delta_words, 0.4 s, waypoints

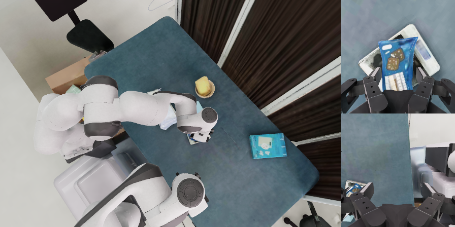R 42 874 -42, -2 100 1, -85 -1 -52, 85. L 159 1155 234, 0 100 0, -95 0 30, 62. Camera 1189, 0 96 28, 100 0 0

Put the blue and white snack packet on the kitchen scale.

L right 0 tipaway 0 open 2
